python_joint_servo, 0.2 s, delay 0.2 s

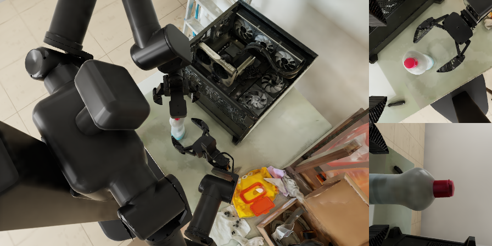R joints 5 -32 28 -97 -12 -13 65, 247 12 138, -11 97 -21, 99 12 1, 105. L joints 56 155 75 -139 70 66 -34, 263 47 308, 0 0 -100, -85 53 0, 105. Camera 55 -274 1170, 20 26 -94, 80 -60 0
right.servo_j([0.088, -0.550, 0.486, -1.694, -0.209, -0.221, 1.141])
right.gripper.move(0.105)
left.servo_j([0.976, 2.701, 1.311, -2.430, 1.220, 1.145, -0.601])
left.gripper.move(0.105)

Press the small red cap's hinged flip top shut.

right.servo_j([0.111, -0.606, 0.445, -1.752, -0.258, -0.201, 1.160])
left.servo_j([0.928, 2.642, 1.278, -2.447, 1.149, 1.103, -0.688])
